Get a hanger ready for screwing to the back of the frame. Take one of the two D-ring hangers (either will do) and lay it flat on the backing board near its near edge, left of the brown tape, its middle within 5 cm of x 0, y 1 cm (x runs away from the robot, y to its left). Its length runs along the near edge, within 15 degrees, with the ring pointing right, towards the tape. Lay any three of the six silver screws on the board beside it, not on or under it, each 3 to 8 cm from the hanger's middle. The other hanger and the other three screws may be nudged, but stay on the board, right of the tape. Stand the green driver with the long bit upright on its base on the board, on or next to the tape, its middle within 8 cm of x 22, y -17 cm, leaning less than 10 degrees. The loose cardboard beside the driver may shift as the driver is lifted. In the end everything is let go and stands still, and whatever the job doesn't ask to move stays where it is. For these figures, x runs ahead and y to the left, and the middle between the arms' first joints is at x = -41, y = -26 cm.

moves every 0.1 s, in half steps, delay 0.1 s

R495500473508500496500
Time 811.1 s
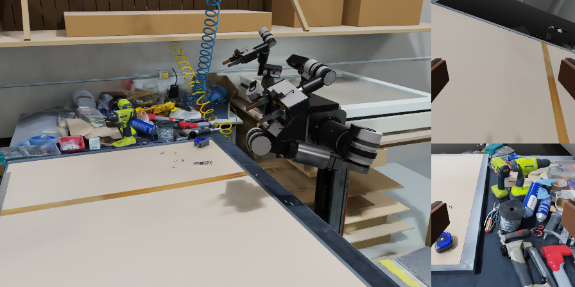C520 R520590827411536472469499595075e585611914 L534590571412535468457471585074e545626601

R488500445514500490500
R482502415523500483500
R477500392530500481500
R474504382535500480500
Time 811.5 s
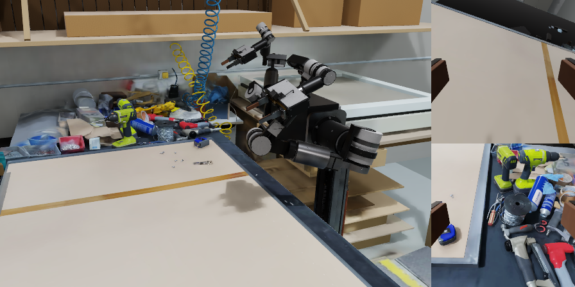C520 R517589812415547476468489594075e590590904 L534590571412535468457471585074e545626601

R472508377535500479500
R470514377536500477500
R469520379536498477500
R465526379524498481500
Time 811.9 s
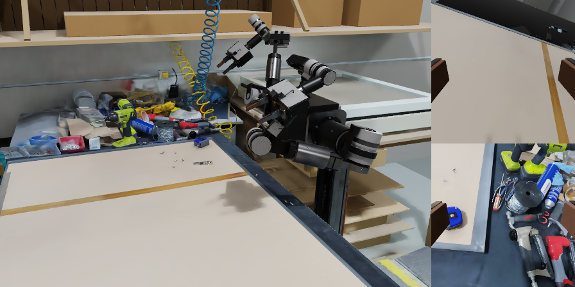C520 R511591785425565491464470588075e587556873 L534590571412535468457471585074e545626601

R463530378514500484500
R464536381505500485500
R461540382496500486500
R459546388495500485500
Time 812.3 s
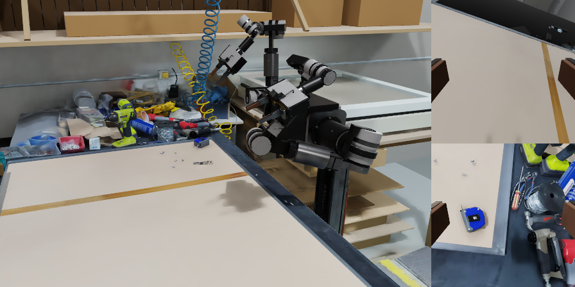C520 R503598758433574495459468586075e574541842 L534590571412535468457471585074e545626601

R459552390495500485500
R456556391494500487500
R456558391494498487500
R457560393496498486500
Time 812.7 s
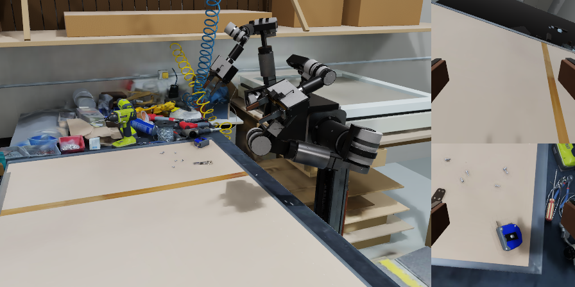C520 R494609733441580491456477587075e559539820 L534590571412535468457471585074e545626601

R459562394496500486500
R463572400495500485500
R468584406493500485500
R479600422491506488500
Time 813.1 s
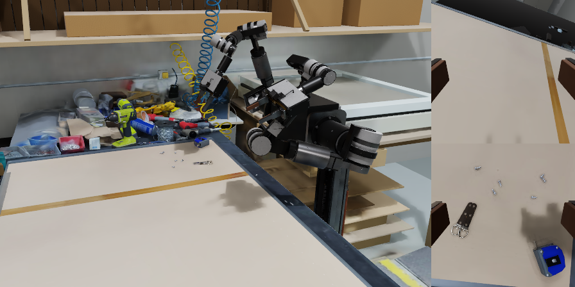C520 R486621712449585487453485587075e544543802 L534590571412535468457471585074e545626601

R489612437489512494500
R502620458487522502500
R512628479484532509500e518520426
R518622498486530510500e527520429
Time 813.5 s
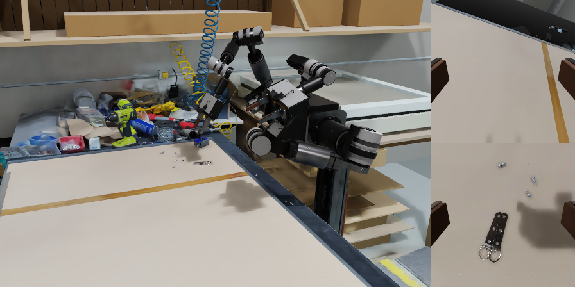C520 R484648697449585484466497594075e539550784 L534590571412535468457471585074e545626601

R526618509488524509500
R521590514493520508500
R516566514496514505500e496522464
R508534507497506503500e474514491
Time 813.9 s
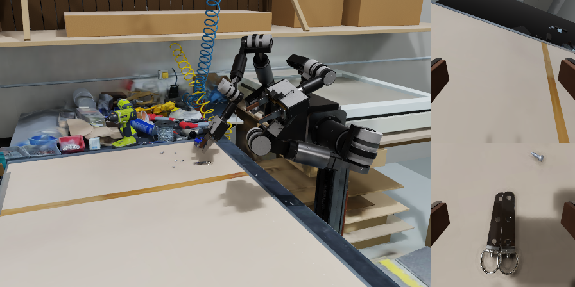C520 R488671699442580487484504599075e547554770 L534590571412535468457471585074e545626601

R504508499
hold
hold
hold
R503516499500500500460
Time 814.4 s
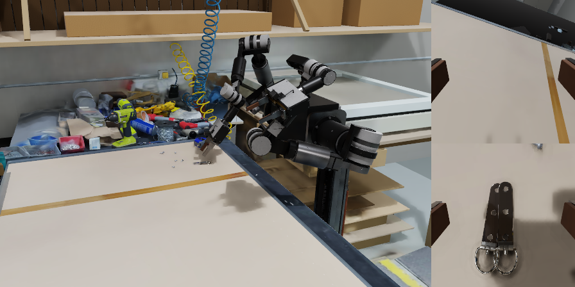C520 R489673699441580487485505599075e543556768 L534590571412535468457471585074e545626601

R503532499500500500460
R504538501500502500465e457524489
R506538500501502498478e453526490
R507530498501500498492
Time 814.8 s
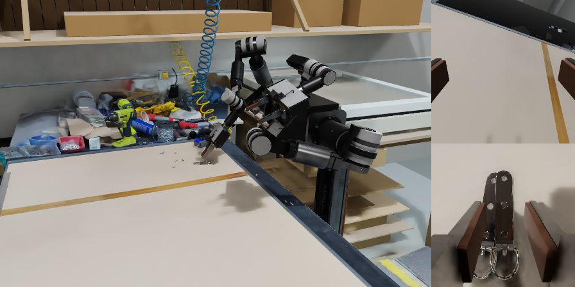C520 R490680699441579487486505599022e539559766 L534590571412535468457471585074e545626601

R504520499
R506510500e464514506
R508506501e454516511
R511504500
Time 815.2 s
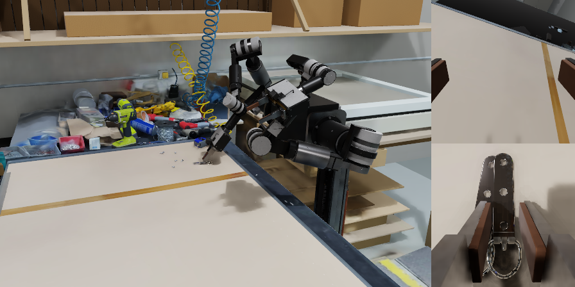C520 R490683699440579488486504599018e534562765 L534590571412535468457471585074e545626601

R513502500
R508502501e465514509
Re448520513
R503504499
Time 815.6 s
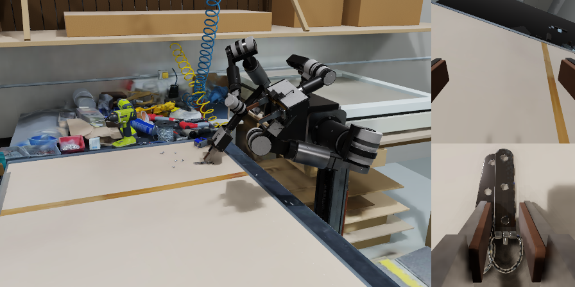C520 R492683699440579488486505599018e528564767 L534590571412535468457471585074e545626601

hold
hold
hold
R503502499500500500489
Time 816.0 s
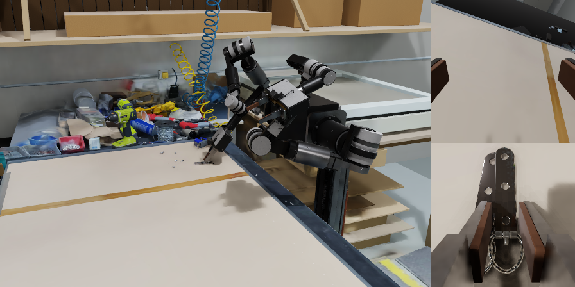C520 R492684699441580488486505599017e525565768 L534590571412535468457471585074e545626601

R503500499500500500489
Re476510508
Re476510508
hold
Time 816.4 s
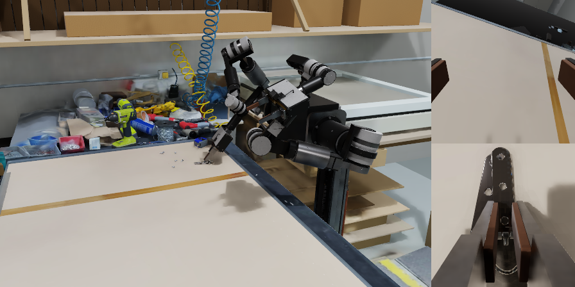C520 R492684699441580488486505599009e523566768 L534590571412535468457471585074e545626601

hold
hold
R501488498
R501474496
R506466483500490500500e472504524
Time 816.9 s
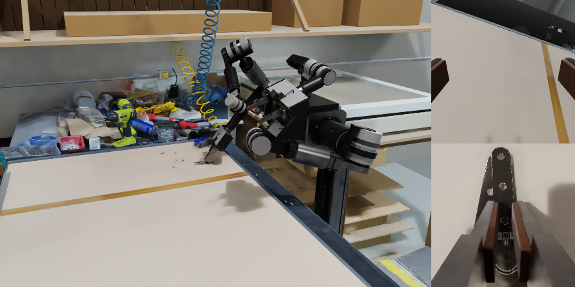C520 R493683699441580488486505599009e523566768 L534590571412535468457471585074e545626601

R513462469500482500500e465508526
R526474444498466499500
R533486425500450500500
R533492425500448500500
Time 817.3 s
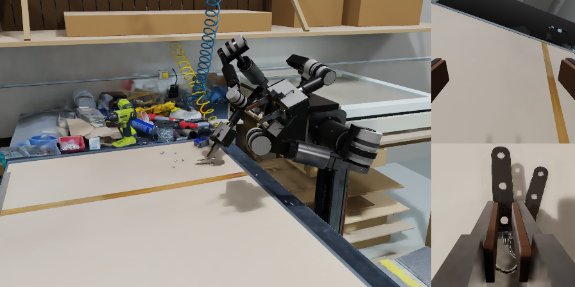C520 R497676689445580475465505593009e517568773 L534590571412535468457471585074e545626601

R533496427500450500500e450538510
R534500429500448500500e442548507
R534502427498446499500
R531500430500448500500
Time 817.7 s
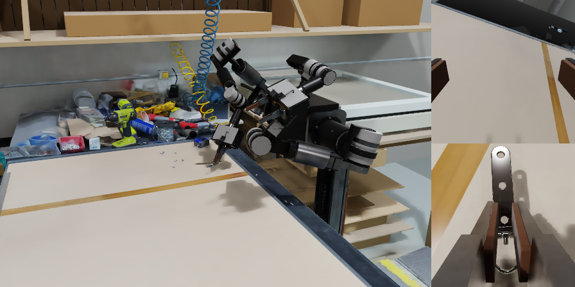C520 R506675672461580454429505570009e508575774 L534590571412535468457471585074e545626601

R532500429500448500500
R532500429500446500500
R533500431500448500500
R534500429499448497500
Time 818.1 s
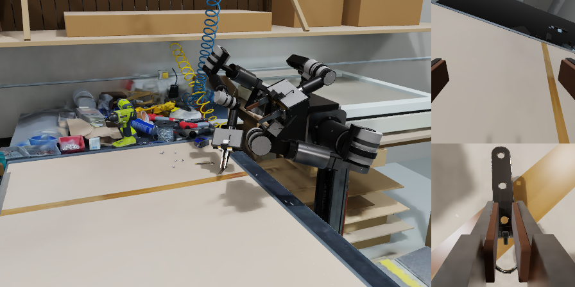C520 R514675655483580442406504534009e499588773 L534590571412535468457471585074e545626601

R534502429501448498500e462606469
R535504425501450498500
R538504422501450498500
R538512429501452498500
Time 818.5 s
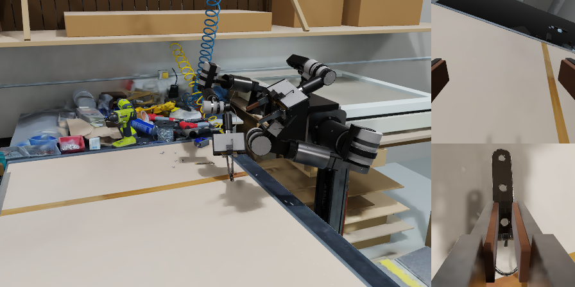C520 R522675639508580440400504492009e494608764 L534590571412535468457471585074e545626601

R536516434501454498500
R528526446501476498500
R522534457
R512528479
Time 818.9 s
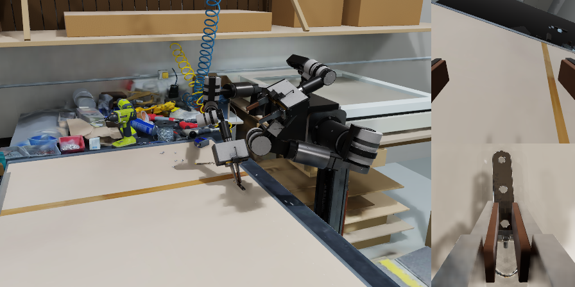C520 R529679625523580444405505468009e500622751 L534590571412535468457471585074e545626601

R503522497
R497512501
R497504503
R497502503
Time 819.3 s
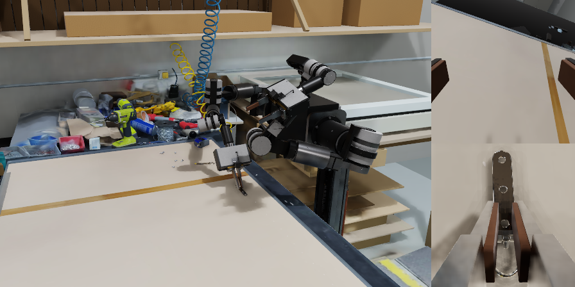C520 R530682623523580444405505468009e502625748 L534590571412535468457471585074e545626601

R497502503
R497502503
R497502501
R499502502
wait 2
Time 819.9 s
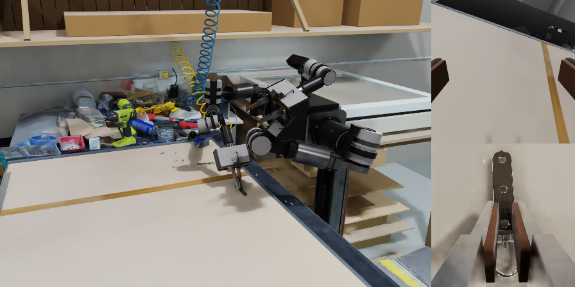C520 R530683623523580444405505468009e502625748 L534590571412535468457471585074e545626601

hold
hold
R500500500500500500511
R500498500500500500511
R493474508
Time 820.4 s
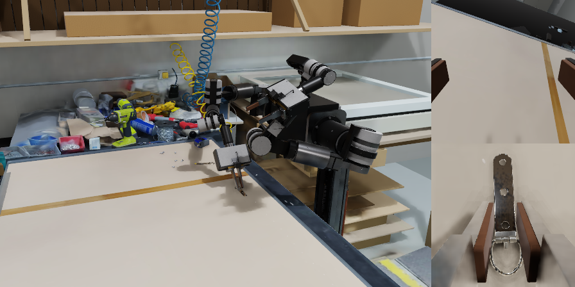C520 R530683623523580444405505468017e502624749 L534590571412535468457471585074e545626601

R488450515
R463444544508510501500
R442446575515522499500
R428468589519526500500
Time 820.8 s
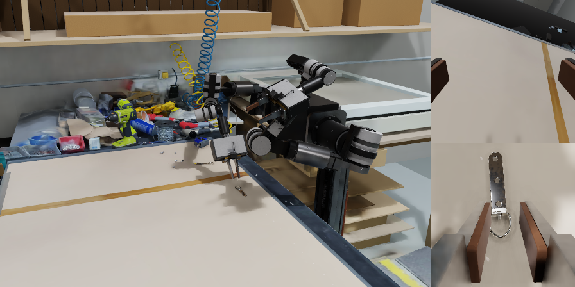C520 R524673631520582447404507474019e499617754 L534590571412535468457471585074e545626601

R421492597522528499500
R420498599522530499500
R419498601523530500500
R419498601523530500500
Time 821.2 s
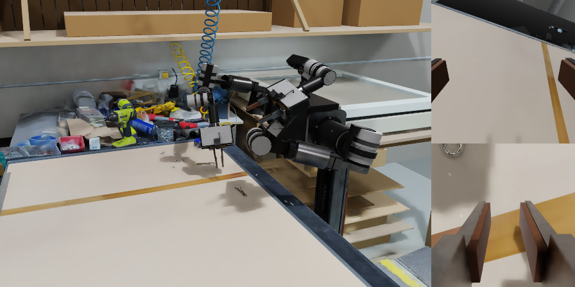C520 R507671653510591459401510498019e492607767 L534590571412535468457471585074e545626601

R420498599522530499500
R419498601522530499500
R419498601523530500500
R422498600523528500500
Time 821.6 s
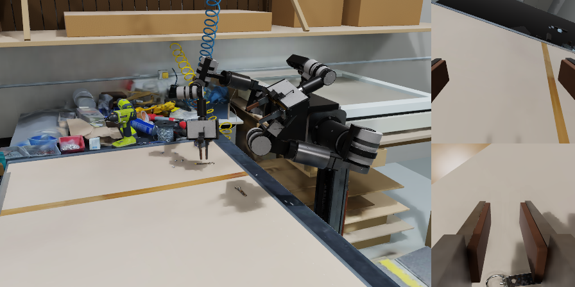C520 R489671676503597475403509523019e488600779 L534590571412535468457471585074e545626601

R422500600522528499500
R425510597520528499500
R429518592520528499500
R446526568519524500500
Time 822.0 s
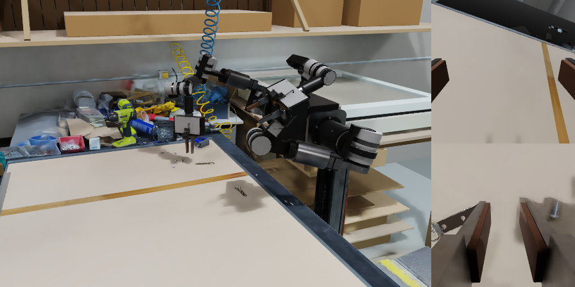C520 R473673698500600491411504545019e486598786 L534590571412535468457471585074e545626601

R462534546515518499500
R484520522507510498500
R497504503e504492499
Re504490499
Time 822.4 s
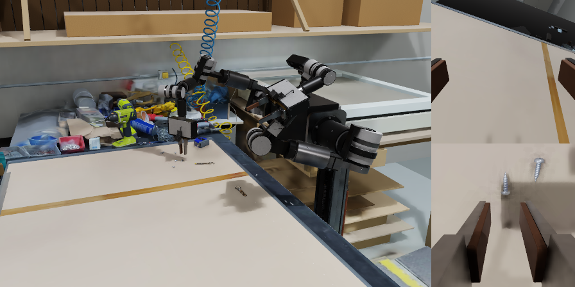C520 R466677706500600500416500555019e485600788 L534590571412535468457471585074e545626601

hold
hold
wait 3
R497516497
R494532492
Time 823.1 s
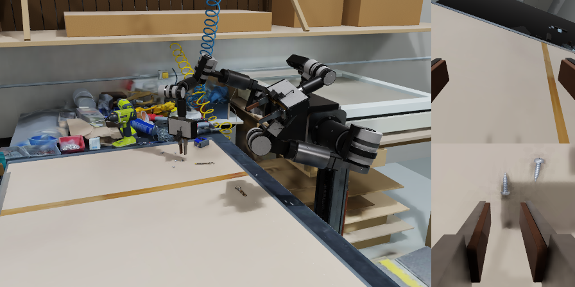C520 R466677706500600500416500555019e485598787 L534590571412535468457471585074e545626601

R496534492
R498530495
R499522497
R498514499
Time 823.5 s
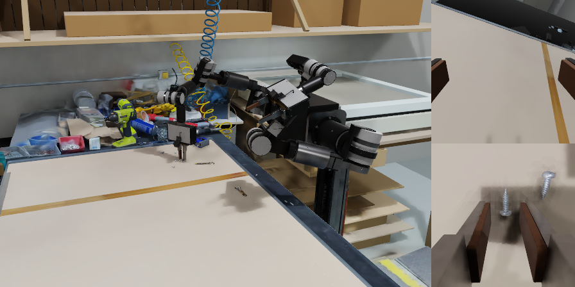C520 R465685704500600500416500555019e484602786 L534590571412535468457471585074e545626601

R500506500
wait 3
R500502500
R500504500
hold
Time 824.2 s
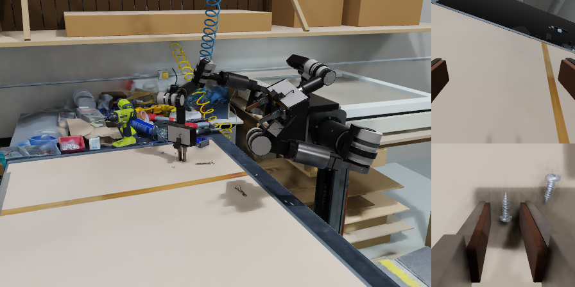C520 R465686704500600500416500555019e484603786 L534590571412535468457471585074e545626601

hold
hold
hold
R500500500500500500481
R500500500500500500481
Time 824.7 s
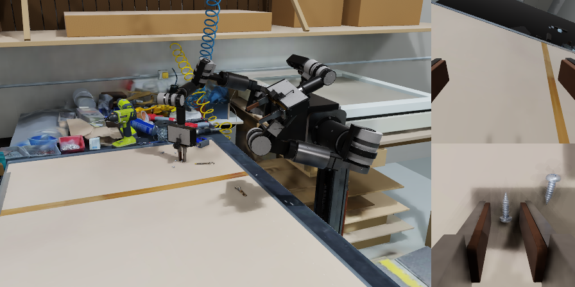C520 R465686704500600500416500555013e484603786 L534590571412535468457471585074e545626601

R500500500500500500495
R500500500500500500495
R500500500500500500495
hold
R505476491493492502495
R510452483487484502495
R528448452480478503495
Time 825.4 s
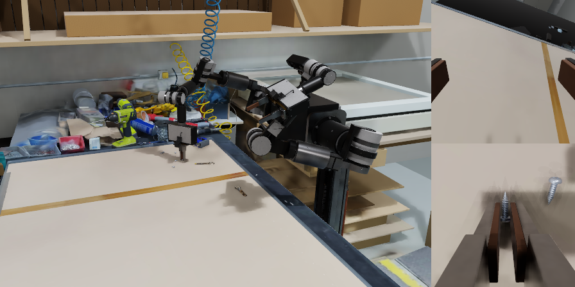C520 R466683703500600496414502551006e484602787 L534590571412535468457471585074e545626601

R547452423473472503495
R558472410475472504495
R563492401478474503494
R566500398476472502494
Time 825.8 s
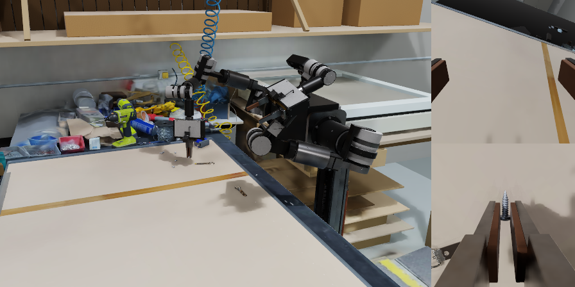C520 R474675688499598479406507535006e485599787 L534590571412535468457471585074e545626601

R564500398473472503494
R565500400476472502494
R568500399476472502494e515522452
R566500398476474502494e516526450
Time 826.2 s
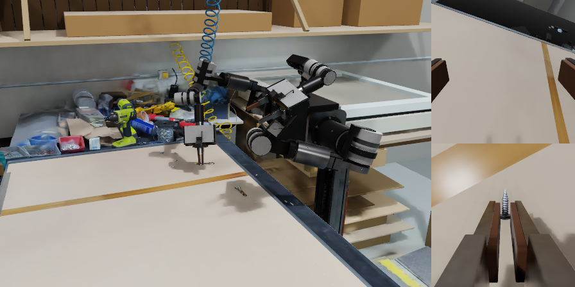C520 R489674665504592461401509512006e486605778 L534590571412535468457471585074e545626601

R565502400478474503494
R568502399478474503494
R566502398478474503494
R564510404476474502494
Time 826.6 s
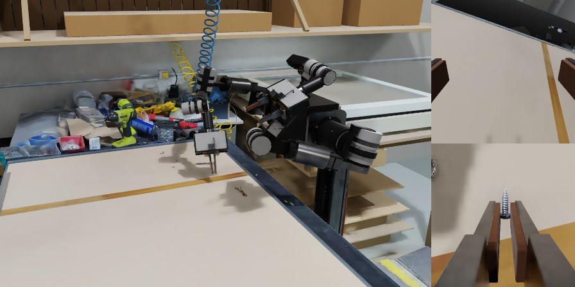C520 R505674639512582444401506487006e491614765 L534590571412535468457471585074e545626601

R562518410476474502494
R545530433480478501494
R531538456485484501494
R516532478493490502494
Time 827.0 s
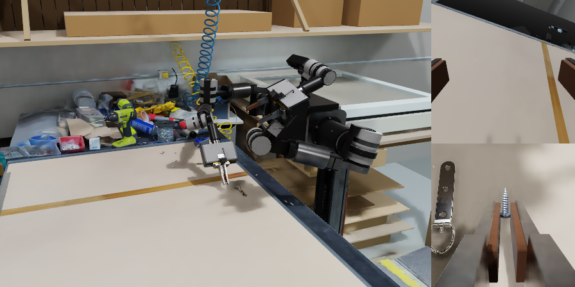C520 R516679622522572434405501469006e495626756 L534590571412535468457471585074e545626601

R506524494
R503510499
hold
hold
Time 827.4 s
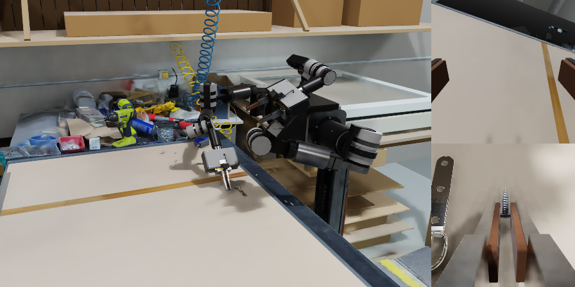C520 R518683620524571434406500466006e496631754 L534590571412535468457471585074e545626601

hold
R493474508498500499514
R488448515498500499512
R464444547509512499500
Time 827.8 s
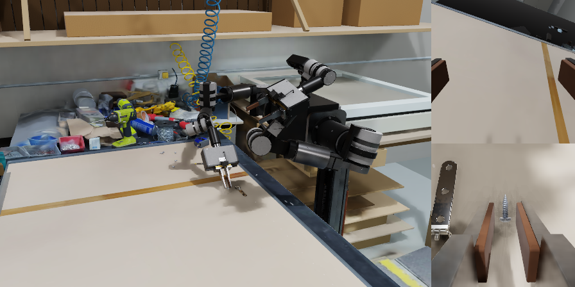C520 R517681621524571433406500466014e495630755 L534590571412535468457471585074e545626601

R445448576520524497500
R431468592524528498500
R424490600526530499500
R425498603527530497500
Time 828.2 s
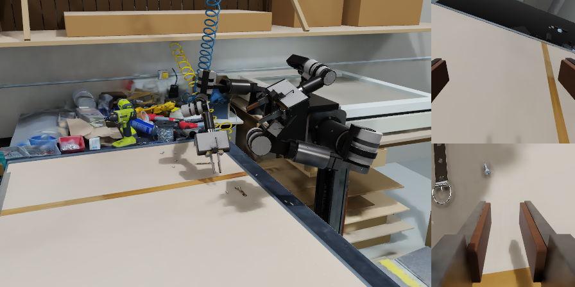C520 R504671639514580442401506484018e490614766 L534590571412535468457471585074e545626601

R425498603527532497500
R425498603529532497500
R425498603529532497500
R425498603527532497500
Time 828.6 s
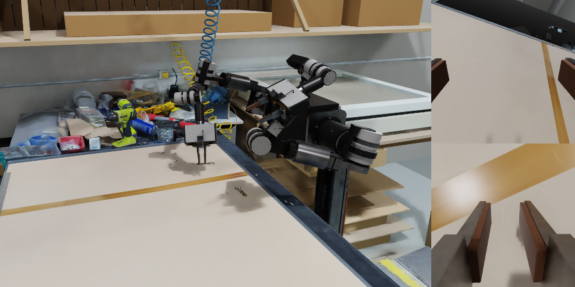C520 R488671662504591459401510511018e488604777 L534590571412535468457471585074e545626601

R427498603527532497500
R427498603527532497500
R425498603525530496500
R429510598525530496500
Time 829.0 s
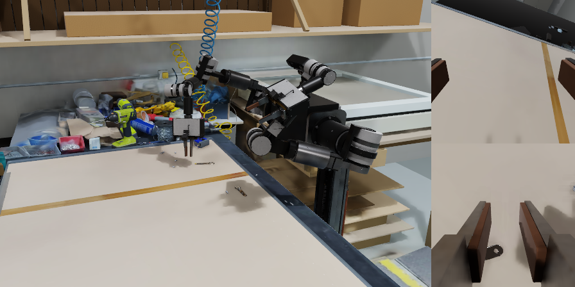C520 R472672686499598479407507537018e487598784 L534590571412535468457471585074e545626601

R435520594527530497500
R452526570522524497500
R467532545516520497500
R484520522509510499500
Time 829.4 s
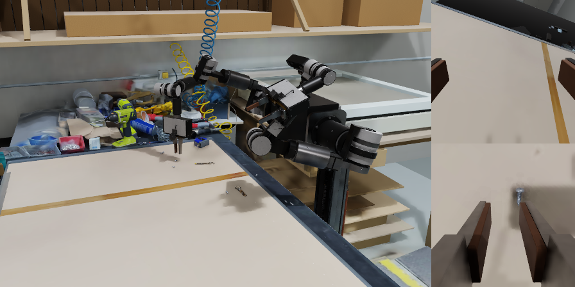C520 R459676704500600498417501556018e486599785 L534590571412535468457471585074e545626601

R497504503e504494495
hold
hold
hold
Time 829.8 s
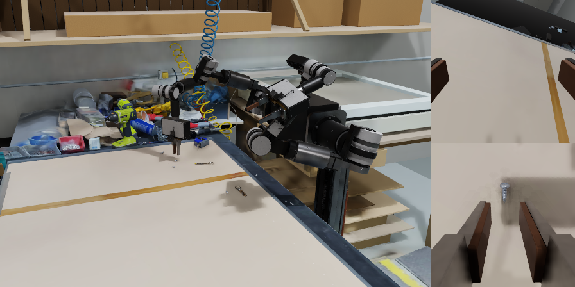C520 R458678706500600500419500558018e486599784 L534590571412535468457471585074e545626601

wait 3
R497516497
R494534492
R494534492
R496528494
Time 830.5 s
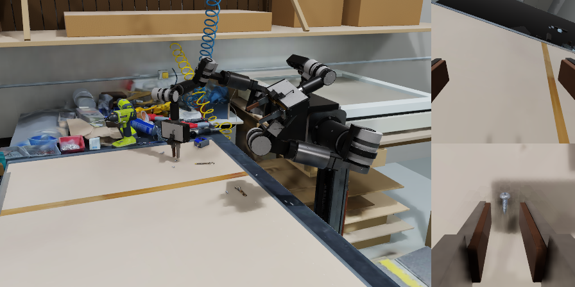C520 R457682704500600500419500558018e486601783 L534590571412535468457471585074e545626601

R499520497
R500514500
R500508500
hold
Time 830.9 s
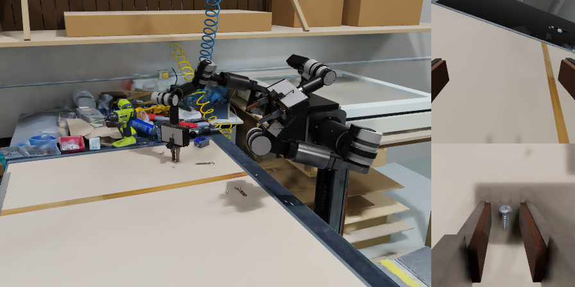C520 R457686704500600500418500558018e485604782 L534590571412535468457471585074e545626601

hold
hold
R500500500500502500482
R500500500500502500482
